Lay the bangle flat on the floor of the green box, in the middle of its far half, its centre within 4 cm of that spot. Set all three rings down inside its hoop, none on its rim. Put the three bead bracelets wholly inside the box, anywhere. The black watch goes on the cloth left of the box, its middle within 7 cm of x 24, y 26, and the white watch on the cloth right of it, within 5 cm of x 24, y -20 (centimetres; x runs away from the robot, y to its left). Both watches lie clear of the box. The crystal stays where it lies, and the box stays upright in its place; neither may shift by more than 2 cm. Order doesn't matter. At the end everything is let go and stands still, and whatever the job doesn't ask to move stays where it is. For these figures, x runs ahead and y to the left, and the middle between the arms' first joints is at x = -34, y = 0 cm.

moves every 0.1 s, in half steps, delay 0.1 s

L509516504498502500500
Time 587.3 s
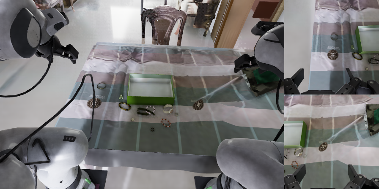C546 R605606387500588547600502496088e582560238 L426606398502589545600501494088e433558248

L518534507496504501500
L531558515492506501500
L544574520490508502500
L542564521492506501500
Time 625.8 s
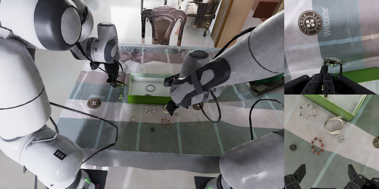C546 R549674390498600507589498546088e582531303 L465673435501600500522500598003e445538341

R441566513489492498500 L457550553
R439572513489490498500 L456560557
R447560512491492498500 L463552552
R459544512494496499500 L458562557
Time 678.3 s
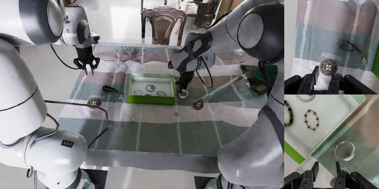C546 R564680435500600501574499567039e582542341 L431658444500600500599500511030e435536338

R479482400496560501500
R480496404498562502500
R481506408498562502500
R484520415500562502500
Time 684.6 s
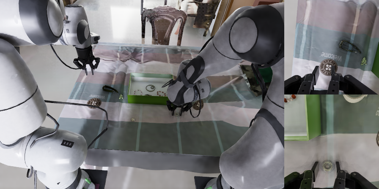C546 R555700406500600500600500494039e577542340 L431658444500600499599500511030e435536338

hold
R502498498498500502461
R502498498498500502461
R502498498498500502463
R502496498498500502473
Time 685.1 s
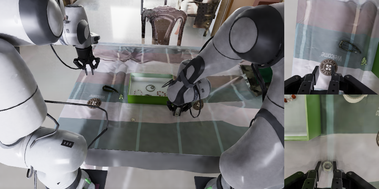C546 R555700406500600500600500494023e577542340 L431658444500600499599500511030e435536338

R498476500498500502481
R496456503498500502481
R490422512498498500481
R483392517
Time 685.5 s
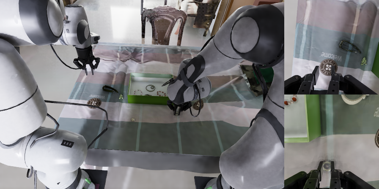C546 R555699407500600500600500493019e577541340 L431658444500600499599500511030e435536338

R475378527
R469374532
R463396541
R458420548
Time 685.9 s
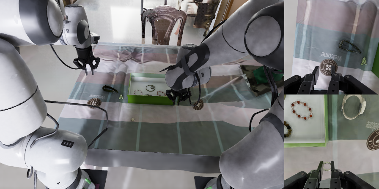C546 R552681413500600501600500493019e579537330 L431658444500600499599500511030e435536338

R451452556
R444476561
R439498566
R436516571
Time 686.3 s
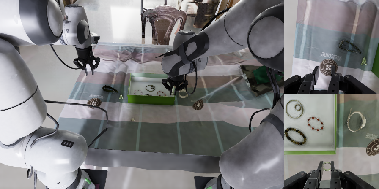C546 R547672420500600502600500495019e579536328 L431658444500600499599500511030e435536338

R437530575
R439536578
R439542578
R442546580
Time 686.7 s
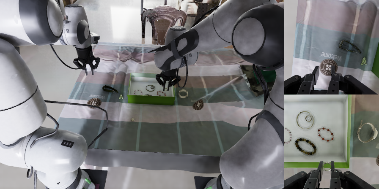C546 R538673431498600501600502494019e575541338 L431658444500600499599500511030e435536338

R442550580
R444554580
R444556580
R446558579
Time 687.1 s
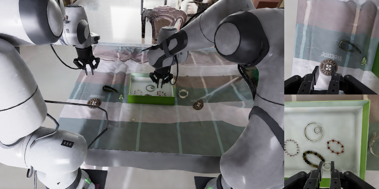C546 R530679442498600500600502494019e571549349 L431658444500600499599500511030e435536338

R446556579
R449554577
R460544560
R467540553
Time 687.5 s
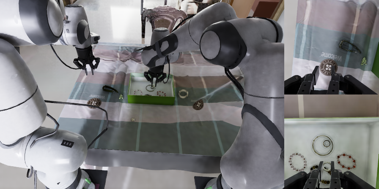C546 R523686452498600500600502494019e567558358 L431658444500600499599500511030e435536338

R474536546
R479532539
R482528534
R485526529
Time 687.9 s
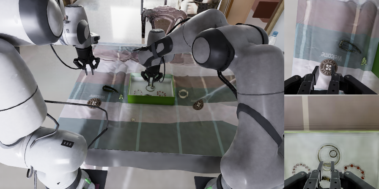C546 R519690457497600500600503494019e565564363 L431658444500600499599500511030e435536338

R488524525501500494490
R490524520501500494490
R494522513499502494490
R496522511499502494490
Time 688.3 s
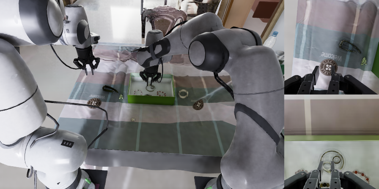C546 R517693460497600500600503495019e564568365 L431658444500600499599500511030e435536338

R499518508499502494490
R499516506499500494490
R501514504499500494490
R500512502499500494490
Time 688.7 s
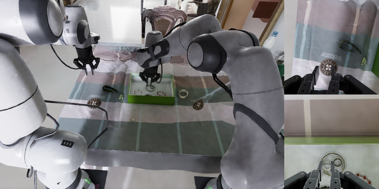C546 R516694461497600500600503494019e563570366 L431658444500600499599500511030e435536338

R500512502501500494490
R500510502501500494490
R500510502501500494490
R501510504501500494490
R501510504
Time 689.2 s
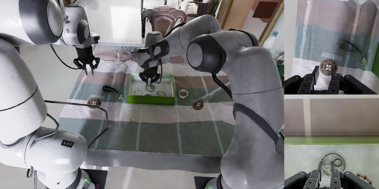C546 R516695461498600499600502494019e563571367 L431658444500600499599501511030e435536338

R499508504
R498506502
hold
hold
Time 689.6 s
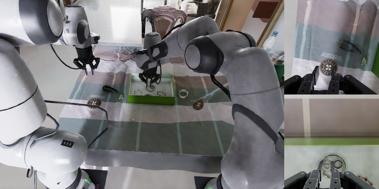C546 R516696461500600500600500494019e562572367 L431658444500600499599501511030e435536338

hold
hold
hold
hold
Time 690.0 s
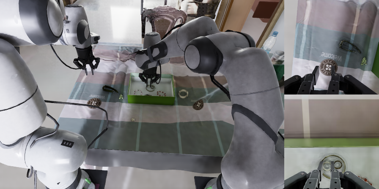C546 R516696462500600500600500494019e562572367 L431658444500600499599501511030e435536338

hold
R500498498498500500521
R500498498498500500521
R500498498500500500521
R498498500500500502513
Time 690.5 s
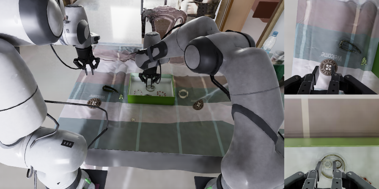C546 R517696461500600499600500494031e562572367 L431658444500600499599501511030e435536338

R496482491
R492466481
R484446460
R478430437
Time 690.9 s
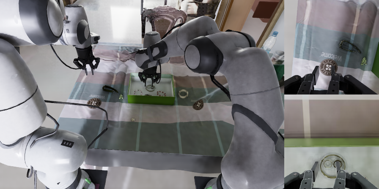C546 R516695461500600500600500494040e562571366 L431658444500600499599501511030e435536338

R476422415
R478420402
R481426396
R484434391
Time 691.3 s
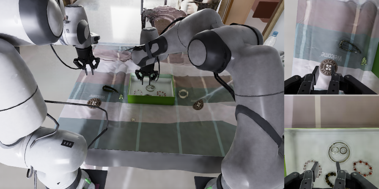C546 R512687456500600500600500495040e561564362 L431658444500600499599501511030e435536338

R485446389
R485456389
R483468389
R480476392
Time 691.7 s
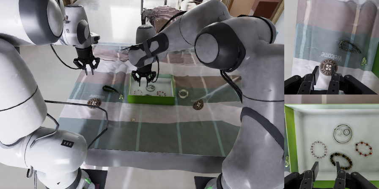C546 R507678442501600499600499495040e562555353 L431658444500600499599501511030e435536338

R478486394
R477492397
R479498398
R479502400
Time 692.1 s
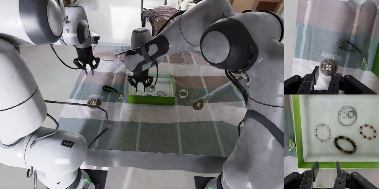C546 R502677428502600498600498495040e562549346 L431658444500600499599501511030e435536338

R479508400
R480512402
R478520402
R480526404
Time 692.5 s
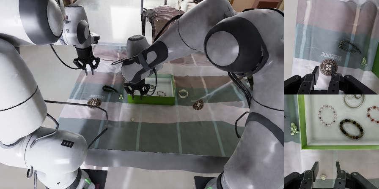C546 R498679416501600498600499495040e561546341 L431658444500600499599501511030e435536338

R482532412
R485532421
R490526437
R495526452
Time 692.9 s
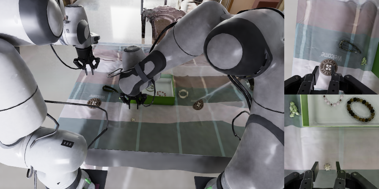C546 R494685404501600498600499494040e559546339 L431658444500600499599501511030e435536338

R500524465
R501524473
R500524480
R499522484
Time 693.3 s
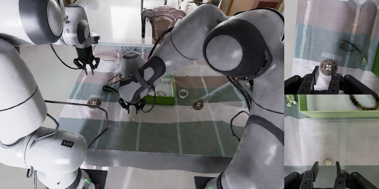C546 R493688399501600498600499494040e558546338 L431658444500600499599501511030e435536338

R497522484
R497522486
R497522486
R497520486
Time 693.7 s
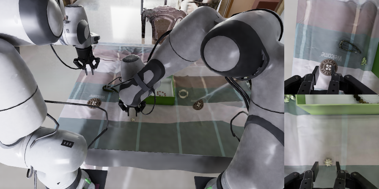C546 R493691398501600498600499494040e557547339 L431658444500600499599501511030e435536338

R500514490
R501510492
R501506494
R501504496
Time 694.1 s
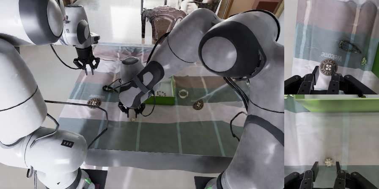C546 R492693397501600498600499494040e557547339 L431658444500600499599501511030e435536338

R501504496
R503504495
R503502493
R503500495
R504498497
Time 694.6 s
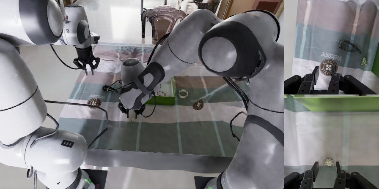C546 R492694396500600499600500494040e556547339 L431658444500600499599501511030e435536338

R502496500
R502494502
R502494502
R502494500
R502496500
